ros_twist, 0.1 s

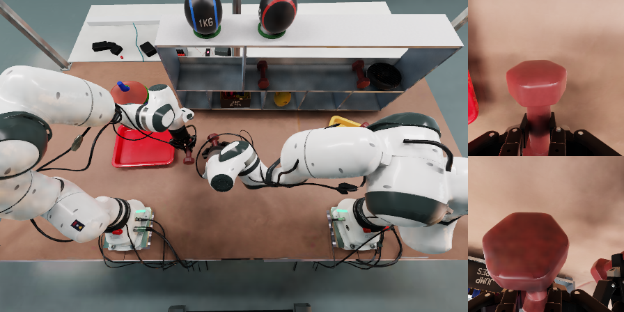R 306 114 145, 67 16 -72, -34 93 -11, 27. L 305 262 79, -31 -13 -94, 11 -99 10, 27. Camera -46 20 935, 35 1 -94, 0 -100 -1

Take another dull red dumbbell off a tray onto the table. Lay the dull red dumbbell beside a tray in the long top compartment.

right_twist: {linear: {x: 0.158, y: -0.215, z: 0.107}, angular: {x: 0.00, y: 0.01, z: -0.27}}
right_gripper: {position: 0.000}
left_twist: {linear: {x: -0.091, y: -0.219, z: -0.026}, angular: {x: 0.00, y: 0.03, z: 0.28}}
left_gripper: {position: 0.000}
